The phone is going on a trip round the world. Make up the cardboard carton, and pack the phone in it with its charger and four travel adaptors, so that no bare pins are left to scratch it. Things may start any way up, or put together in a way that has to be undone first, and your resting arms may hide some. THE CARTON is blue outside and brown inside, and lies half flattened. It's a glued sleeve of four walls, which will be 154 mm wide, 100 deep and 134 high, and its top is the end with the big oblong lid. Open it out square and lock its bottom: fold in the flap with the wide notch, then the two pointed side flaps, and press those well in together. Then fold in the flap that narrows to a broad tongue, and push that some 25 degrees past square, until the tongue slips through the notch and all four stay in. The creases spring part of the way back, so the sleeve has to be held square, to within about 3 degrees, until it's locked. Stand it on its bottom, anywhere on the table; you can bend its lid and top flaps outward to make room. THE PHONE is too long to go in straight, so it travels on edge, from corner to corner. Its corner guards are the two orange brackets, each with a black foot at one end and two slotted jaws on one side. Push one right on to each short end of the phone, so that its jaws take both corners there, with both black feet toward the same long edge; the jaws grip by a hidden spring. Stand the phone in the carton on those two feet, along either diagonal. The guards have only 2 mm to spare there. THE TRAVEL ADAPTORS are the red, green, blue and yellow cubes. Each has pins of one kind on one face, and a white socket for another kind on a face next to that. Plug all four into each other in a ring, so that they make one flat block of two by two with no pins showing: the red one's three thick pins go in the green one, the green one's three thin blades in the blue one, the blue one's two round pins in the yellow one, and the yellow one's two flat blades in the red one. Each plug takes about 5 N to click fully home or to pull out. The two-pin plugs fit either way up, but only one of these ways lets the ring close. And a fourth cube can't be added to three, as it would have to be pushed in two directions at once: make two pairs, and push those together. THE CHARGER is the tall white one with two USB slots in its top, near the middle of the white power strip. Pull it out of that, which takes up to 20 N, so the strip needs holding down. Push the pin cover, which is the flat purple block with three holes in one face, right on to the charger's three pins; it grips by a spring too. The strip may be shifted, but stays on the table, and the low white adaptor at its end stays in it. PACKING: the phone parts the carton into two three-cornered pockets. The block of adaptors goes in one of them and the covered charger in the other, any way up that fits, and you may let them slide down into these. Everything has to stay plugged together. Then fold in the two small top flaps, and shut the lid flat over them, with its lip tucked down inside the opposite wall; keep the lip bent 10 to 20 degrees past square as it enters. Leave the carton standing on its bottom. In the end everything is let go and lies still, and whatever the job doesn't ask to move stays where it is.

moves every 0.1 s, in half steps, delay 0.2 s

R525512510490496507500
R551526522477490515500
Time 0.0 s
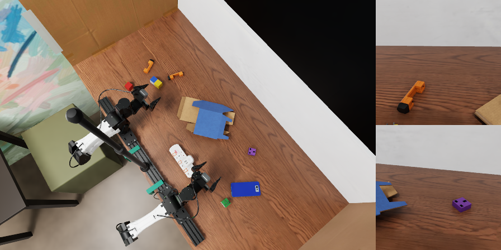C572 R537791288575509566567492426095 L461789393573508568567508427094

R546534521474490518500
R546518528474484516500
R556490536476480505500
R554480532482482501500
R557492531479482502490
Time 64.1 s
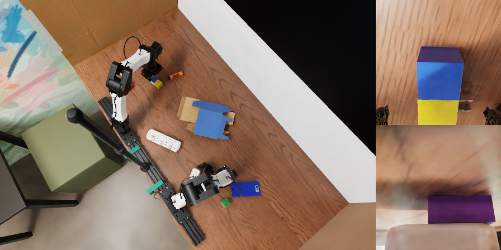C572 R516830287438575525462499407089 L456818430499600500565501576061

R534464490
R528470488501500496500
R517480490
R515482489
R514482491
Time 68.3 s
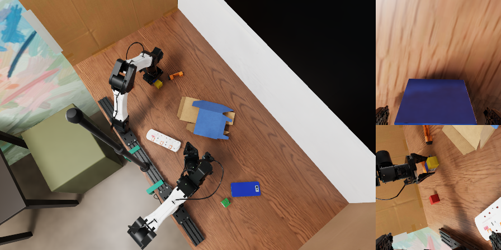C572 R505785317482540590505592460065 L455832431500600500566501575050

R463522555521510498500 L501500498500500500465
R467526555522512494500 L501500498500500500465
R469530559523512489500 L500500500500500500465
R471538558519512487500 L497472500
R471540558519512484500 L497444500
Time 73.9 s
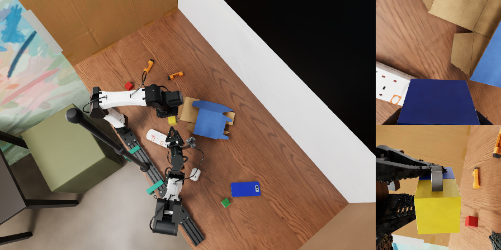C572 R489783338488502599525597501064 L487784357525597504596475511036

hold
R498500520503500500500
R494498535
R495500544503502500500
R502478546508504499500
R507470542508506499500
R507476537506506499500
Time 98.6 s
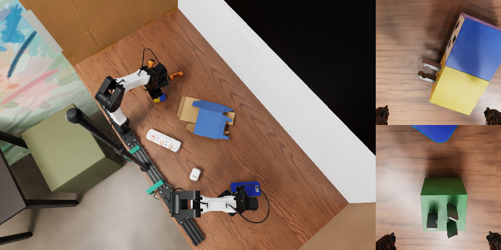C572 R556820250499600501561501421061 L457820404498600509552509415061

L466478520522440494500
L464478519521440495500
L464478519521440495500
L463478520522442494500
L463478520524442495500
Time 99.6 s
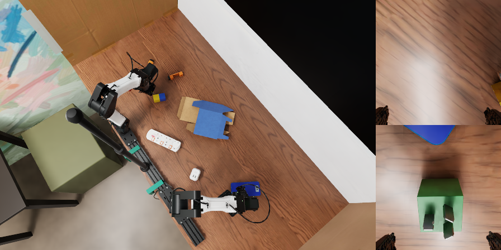C572 R557820250500600500561501421061 L443818409489596524594518471061

L460480521525440496500
L461482519525440496500
L460482518525440496500
L459482519526440494500
L459482519526440494500
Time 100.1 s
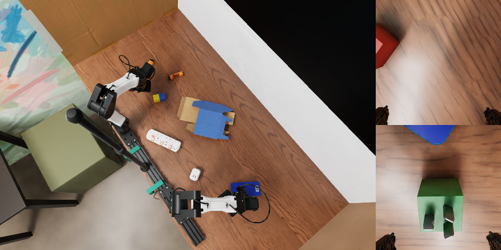C572 R557820250500600500561501421061 L436818412481594528598518506061

L460484518525442496500
L460486518525442496500
L460490518524442498500
L459496515524440498500
L462502515521444498500
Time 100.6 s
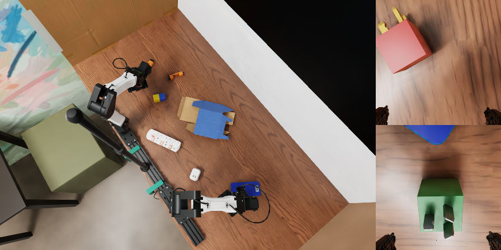C572 R557820250500600500561501421061 L429817415473591530590513541061

L469502509517456500500
L475502507514462501500
L480504508514466501500
L480506508513466502500
L481504506513470502500
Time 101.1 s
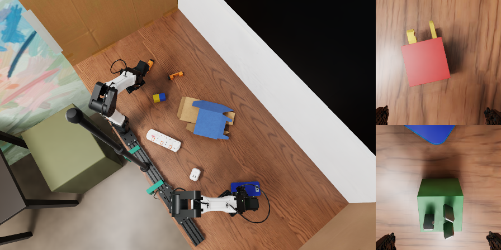C572 R557820250500600500561501421061 L424819417466589530576507565061

L485506504513470502500
L488508503513470502500
L490506503510476503500
L493498503509482501500
L495494504508490503500
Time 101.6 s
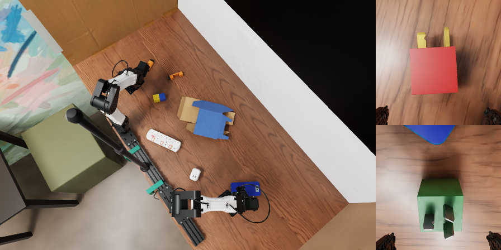C572 R557820250500600500561501421061 L423822417462588528564503577061

L495492504508494503500
L495492504506496505500
L495492504505496504500
L496494502505496504500
L499494502
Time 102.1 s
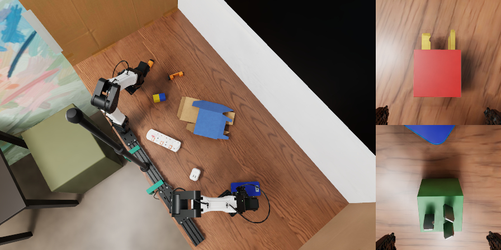C572 R557820250500600500561501421061 L422822417461588528560502580061

L500496500
hold
hold
hold
R499526502 L490520507
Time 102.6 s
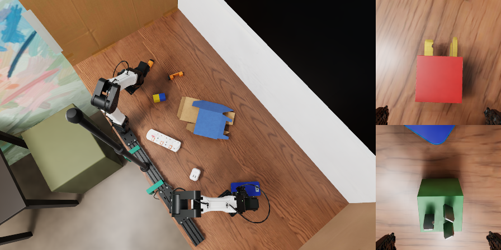C572 R557820250500600500561501421061 L421822418459587528558501581061

R499552504 L478542516
R493566503 L474554516
R477568501500500507500 L469556505489502502500
R479554502501500506500 L476544502489504502500
R482544501 L483536503493504500500
R482530501 L490526500493504500500
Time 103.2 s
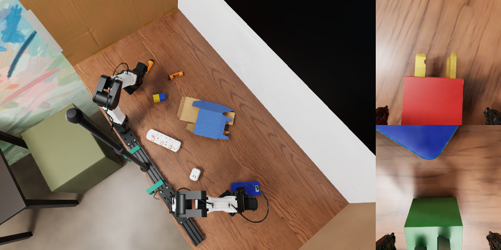C572 R558828249501600500560500420061 L418828421459586530557498582061

R482522501 L495518496493504500500
R483516503 L498512496494504498500
R484514501 L500510497494502498500
R484514501 L498510496494502498500
R484514501 L498510499
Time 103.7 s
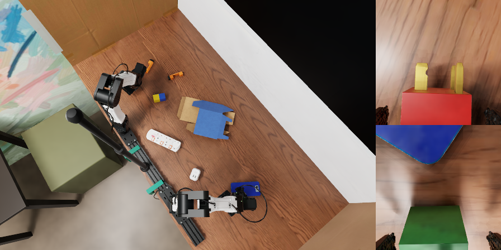C572 R558831249501600500560500420061 L417831422458586530558500582061

R487510501 L498508499
R493506503 L500504500
R499504502
R499502502
R499500502499500502460 L502500501500500500460
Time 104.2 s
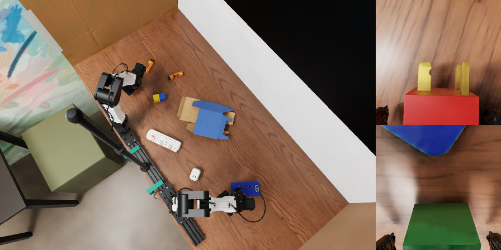C572 R556833249499600500560501420061 L416832421459587528558501581061

R499500502500500500460 L502500501500500500460
R500500500500500500460 L500500503502500501460
R500500500500500500465 L500498503502500501465
R500500500500500500465 L500500500500500500465
R500500500500500500465 L500498500500500500465
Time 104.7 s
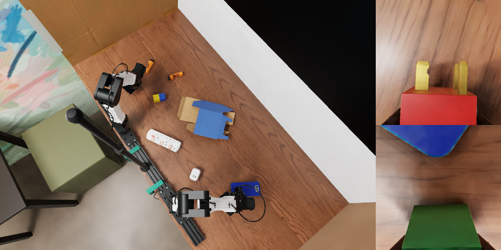C572 R556833250499600500560501420036 L416832421459587528559502581036

R500472497 L500470500
R500444497 L500442500
R500420517506498502490 L516422499506504492490
R515400538511496495490 L534410505517510483490
R515404561516494495490 L546422494519514474490
R506418576524496498490 L553438482514518471490
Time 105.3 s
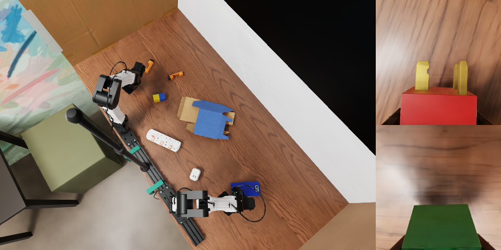C572 R551830250491600500560506420036 L416829418458588523559507581036

R497430582526498502490 L556454471511520468490
R504446560521500498490 L540474472505516476490
R504442562523500499490 L537480465502516477490
R497436569525498503490 L542480459502518477490
R492430583529496504490 L551472453504522471490
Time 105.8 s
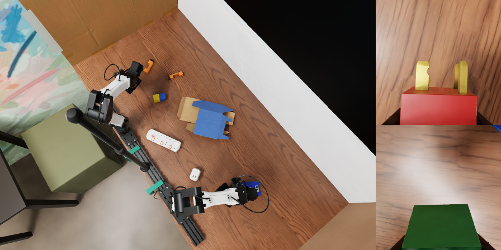C572 R549818261484598508563517424036 L423816415476590535564488576036

R500446564523500499490 L539478467504516478490
R497446565523500502490 L540480465502516477490
R491440570525500506490 L542480459502518477490
R486434584530498510490 L548474451504520471490
R495450565525500506490 L537478465505516476490
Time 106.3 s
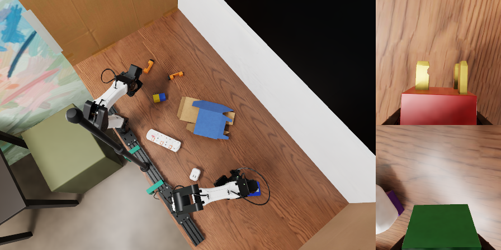C572 R545811272476596518563529428036 L429812410491592538568478569036

R493452567525500506490 L540480462502516477490
R487448572526500512490 L543482457500518476490
R481440585529498514490 L549474449502520470490
R490452565525500510490 L537480463502514477490
R489450566525500510490 L538482461500514476490
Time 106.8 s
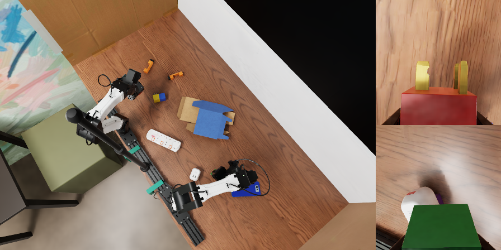C572 R541803284468591527562542434036 L436807403509591541571466561036

R484446573525500513490 L542482456500514473490
R479438586529498514490 L549476449501516468490
R487450565526500512490 L538480461500512476490
R487448565526500512490 L537482460498512476490
R484444573527500514490 L538482454499514474490
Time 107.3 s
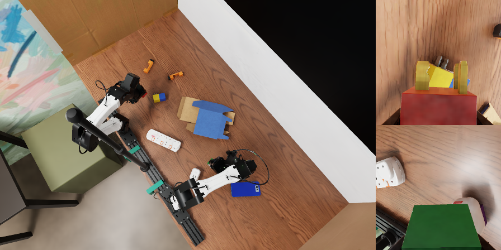C572 R536796296459584536560554441036 L444802397527586543571452552036

R479434586531496515490 L546474447501518468490
R486446567526500512490 L534482460498512476490
R488446568529500511490 L535482461498512476490
R488444575531500512490 L542480456497514473490
R483436589535496513490 L546472450501518468490
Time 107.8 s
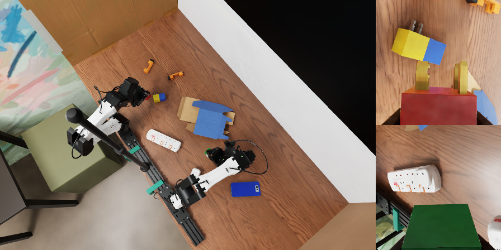C572 R532789309451575544556566450036 L451797390544579543567439543036

R487446565527500510490 L534478463499512474490
R487442565528500513490 L533476462499512474490
R486436571529498514490 L538478458499514474490
R478430585534496517490 L545470451501516468490
R481442563527498514490 L530480465498510476490
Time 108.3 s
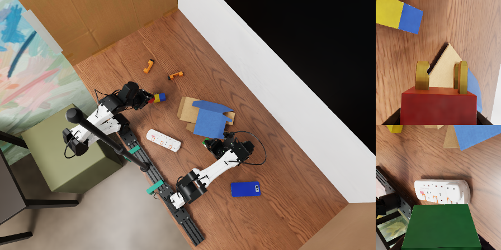C572 R530783321445566551554575461036 L458792383559570540561429535036

R480438562527498517490 L526482464496508478490
R479432566529498518490 L533476462500512476490
R471426578531496522490 L540468455502514470490
R476438557526498519490 L523480472500508480490
R474434556524498522490 L520482472500506480490
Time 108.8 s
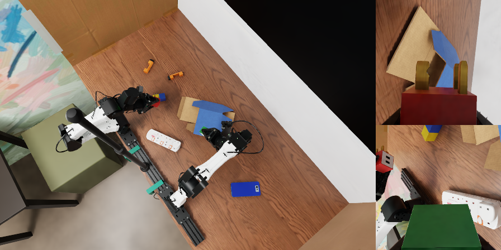C572 R525776334438555556548583473036 L466787375575558533552418526036

R471428560524498525490 L528476468500508476490
R463422572525496530490 L535470459501512471490
R471434550520498524490 L520482472500506480490
R475434551521498525490 L520482472500506480490
R478428561525498523490 L528474468500510476490
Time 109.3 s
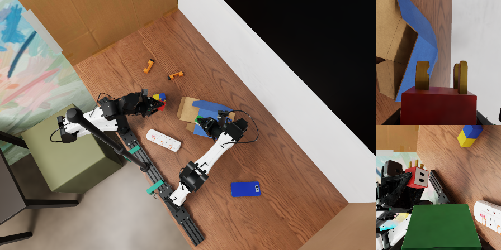C572 R519768345430541558538591482036 L473782368586544526541411519036

R474424570528496526490 L533468462503512472490
R479438546521498522490 L537468455502516470490
R488450521511500518490 L544468450503518468490
R496460505508500513490 L533482462501512478490
R499464502509500509490 L534488460501514481490
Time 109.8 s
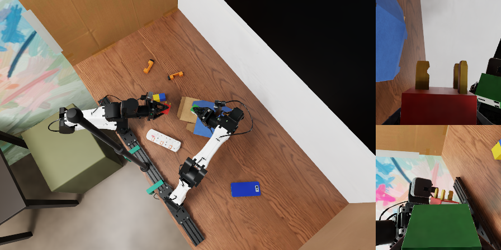C572 R514762355425528560530595492036 L481774360595524518522403512036

R500466503511500505490 L540476455504516474490
R500468503511500505490 L531480461504514478490
R499474502509500504490 L532488456506516482490
R500480500508500503490 L538478451508518476490
R501486498 L532482456508518479490
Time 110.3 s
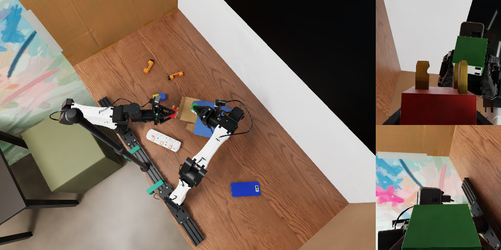C572 R514759356424524561525596493036 L490768352600505508504401509036

R498492496 L528494458509518484490
R496496492 L525490459509518484490
R493498490 L524482453509520481490
R492500487 L520488455508518486490
R492500487 L509492464507516490490
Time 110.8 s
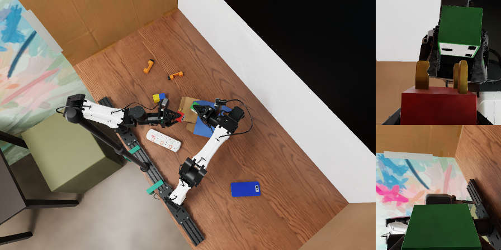C572 R514758356424522561524597496036 L499763345599488500488401506036

R487498481 L505492469506514492490
R485496477 L504484471505514489490
R482494474 L507486470505514489490
R483492475 L505486469504514491490
R483494475 L504484471504512491490
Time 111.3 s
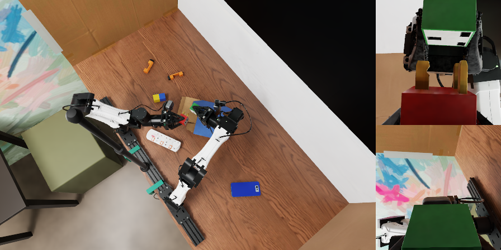C572 R513759355424521561523597495036 L502762342598482494482402505036

R483496475 L504478471505512489490
R484498478 L506476472504512488490
R487496481 L502476477504510491490
R489494485 L498476479504510491490
R491496486 L496470482503508490490
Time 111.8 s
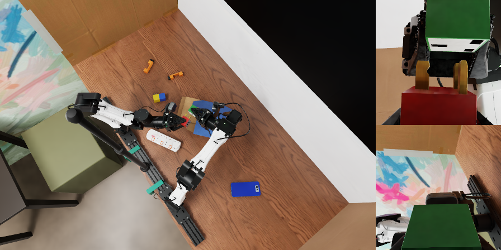C572 R511759353424521561523597495036 L504763339597479491480402504036

R491496486 L496472482501508491490
R492496487 L497474483503508492490
R494494491 L497474483503508492490
R496498495 L498474486501506491490
R500502497 L497478490500504493490
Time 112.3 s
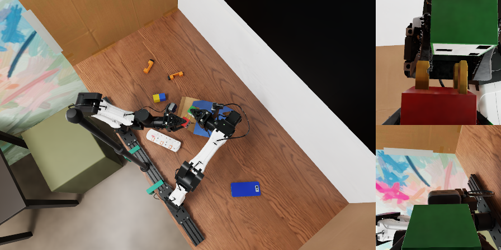C572 R510758352424521561523597495036 L504762338597479489479402504036

R500504500 L498486496
R500504500 L498492499
R500504500 L497494500
L497494500
L497494500
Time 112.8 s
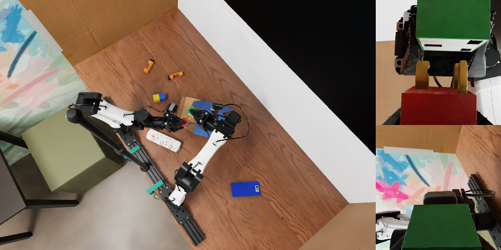C572 R510758351424521561524597496036 L504760337596476487476403504036

hold
hold
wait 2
R499500494498498499490
R499502487
R499502487
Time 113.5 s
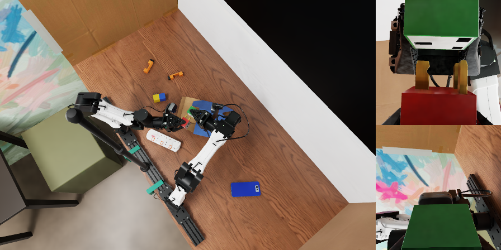C572 R510758351424522561524597495036 L504759336596475487475403504036

R505498496504498495490
R505498496
R507498500
R510498503
R510498503
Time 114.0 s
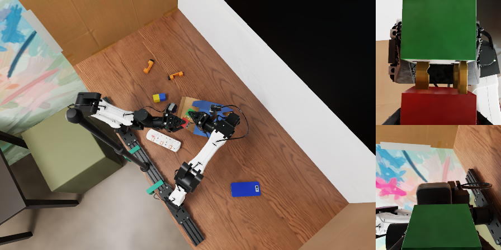C572 R508759349423523559525597495036 L504759336596475486475403504036

R509496504
R509500504
R508504503
R504508501
R502508501
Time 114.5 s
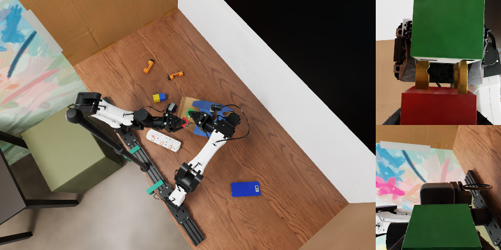C572 R509757349423523560527596497036 L504759336596475486475403504036

R500508500
R498508499
R497508498
R496508495
R495510494
R493510493
R493510493
R493506493
R495504494
R495502494
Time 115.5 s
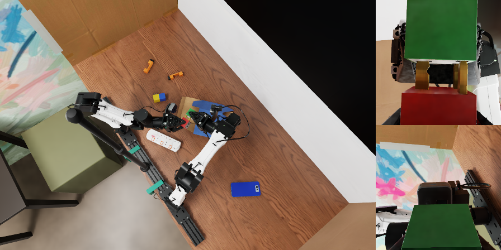C572 R509758348423523560526596495036 L504759336596475486475403504036

R495502494
R495500494
R496498495
R495496496
R497496498
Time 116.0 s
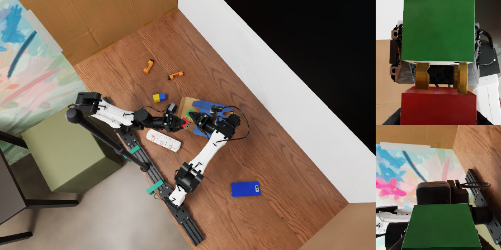C572 R509759348423523560525597495036 L504760336596476486476403504036

R497496498
hold
hold
hold
hold
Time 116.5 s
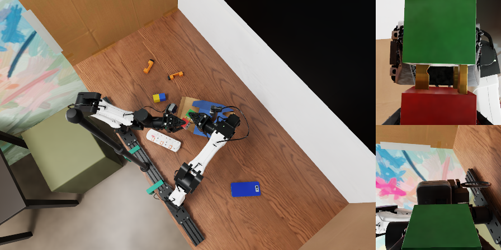C572 R509759348423523560525597495036 L504759336596476486476403504036

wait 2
R492500497 L503500507500498500490
R486502492499498502490 L503500512500496500490
R484502488 L504500515500494500490
R485504489 L504502518499492502490
R484504488497498500490 L505500521499490502490
R484506488 L506500526499488502490
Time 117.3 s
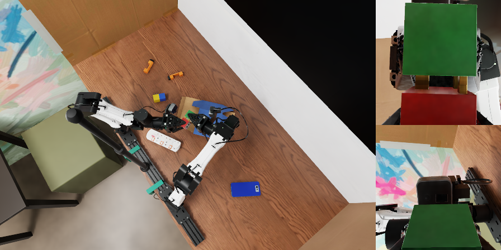C572 R507758346423523560525597495036 L504759336596475485475403504036

R486504492 L504500525497488500490
R491502496 L505500524497488500490
R494502498 L504500518499492502490
R500502500 L503502512499494502490
R502502501499500502490 L503502507499496502490
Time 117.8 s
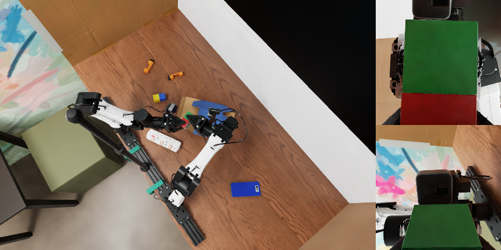C572 R506759345424523560526596495036 L504759336596475485475403504036

R503502502 L503502507
R503502502 L501502508
R502502504 L503502510
R500502503 L503502510
R502502504 L503502510
R502502504 L503502510
R502502504 L501502508
R502502504 L501502508
R502502504 L501500508
R502502504 L501500508
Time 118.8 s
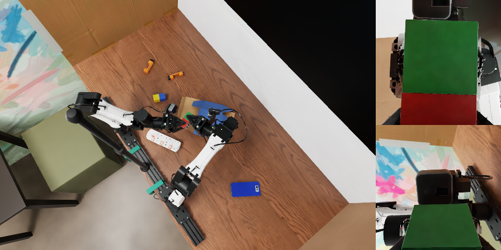C572 R506759344424523560526596495036 L504759335596475485476403504036

R503502502 L501502508
R503504502 L503502507
R502504501 L501502506
L501502506
L501502506
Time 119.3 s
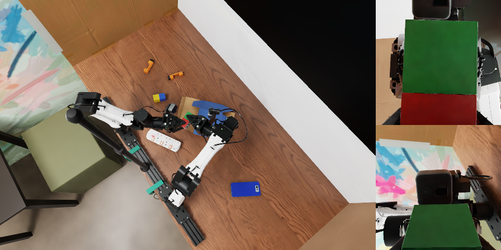C572 R506758345423523560526597495036 L504759336596475486476403504036

L501502506
L499502504
L499502504
L500502503
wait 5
R500502500500500500526
R500502500500500500526
R500502500500500500521
L497502480503512500490
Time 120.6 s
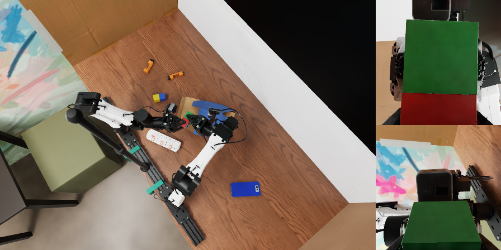C572 R506759345423523560525597495050 L504759338596476490476403504036

L497502473506518499490
L497502473506518499490
R500504480504502488500 L476510495504514501490
R501508458507502480500 L454518519504510501490
R501504458507502480500 L456514520502506501490
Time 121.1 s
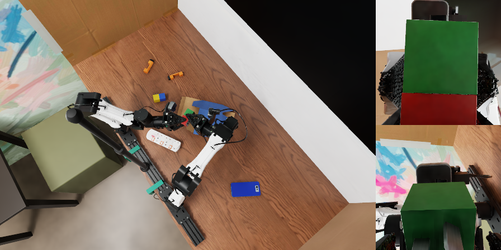C572 R506759345423523560525597495061 L504759339597475492476403504036

R486516475514502471500 L459504519498506499490
R466538493517502466500 L461502519500506500490
R452552498507504470500 L458506527
R442556505496506478508 L468480534498498499490
R448560517495508479508 L482460539498492499490
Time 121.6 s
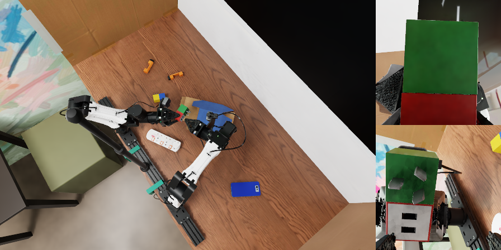C572 R505765342429530564543590506061 L496761346597476493476403502036

R452566522492510480500 L490440547498488499490
R469546512489510487500 L492432531499492492490
R473544517493512485507 L489418532499490487490
R472544529502512477507 L492420539499488492490
R459554532504510474500 L491412553500482493490
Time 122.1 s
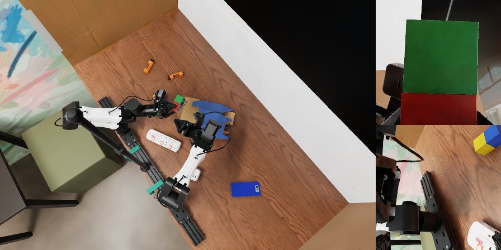C572 R496778346435539565557582509070 L493757356598479502479402500036

R474540518499510482500 L490424535501490488490
R479542522500512480507 L489438519503494490490
R478546534507512473507 L492454511500498493490
R465560541507510470500 L493450513500496493490
R467572543502512470507 L493454507500498493490
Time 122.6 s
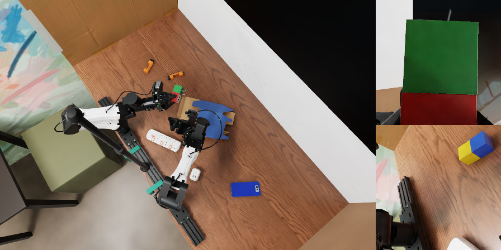C572 R489786353442544569569571512080 L493749365597479512479402498036

R472582546501514468507 L494464501
R476584547502516467500 L496472499
R476582550505516466506 L494472498
R478580551506516465506 L494472498
R479578549504514464500 L494472498
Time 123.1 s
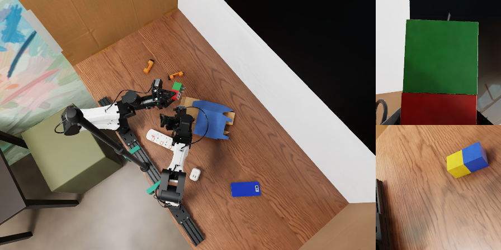C572 R479797363453548574582555517090 L493746367597478514478402497036

R481576550505514462500 L495474496502502494490
R481568558508514461500 L495484496
R481556563513514462500 L498494496
R483542574517514460500
R485532575518512461500
